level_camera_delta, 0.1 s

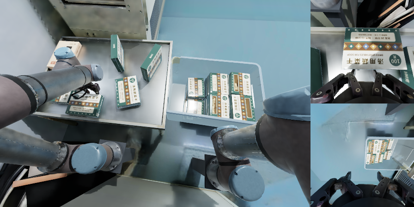R 725 433 203, 9 87 49, -99 1 16, 88. L -462 738 355, -3 98 -21, -99 0 12, 61. Camera 766, -5 94 35, 100 6 0

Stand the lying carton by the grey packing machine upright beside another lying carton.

L498499493500500500499
